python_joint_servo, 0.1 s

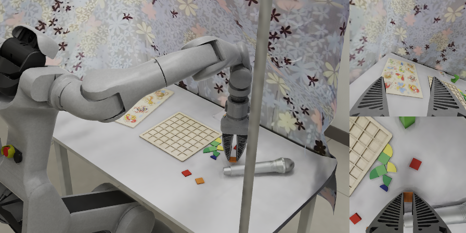R joints 35 -25 -138 -64 98 -59 24, 560 -254 28, -1 1 -100, 61 -79 -1, 22. L joints 140 -18 -9 -167 -16 31 -10, 360 267 171, 93 2 -36, 14 -94 31, 119. Camera -683 -1147 1235, 60 57 -57, 69 -73 0
right.servo_j([0.618, -0.430, -2.409, -1.121, 1.711, -1.035, 0.411])
right.gripper.move(0.022)
left.servo_j([2.447, -0.322, -0.157, -2.913, -0.287, 0.535, -0.178])
left.gripper.move(0.119)

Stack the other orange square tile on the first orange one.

right.servo_j([0.722, -0.522, -2.413, -1.337, 1.721, -1.031, 0.331])
right.gripper.move(0.015)
